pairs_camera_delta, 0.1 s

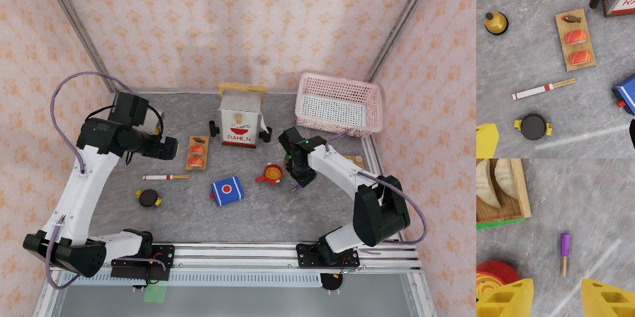R 219 63 941, 17 33 93, 60 71 -37, 34. L -243 -38 777, 9 4 99, 98 18 -10, 93. Camera 939, 1 -50 -86

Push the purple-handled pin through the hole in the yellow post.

R: position x=+3 y=+9 z=+21 rotation rx=+0.5 ry=+1.0 rz=+0.0 grip=-1 | L: position x=+0 y=+0 z=+0 rotation rx=-0.1 ry=-0.1 rz=+0.0 grip=+1
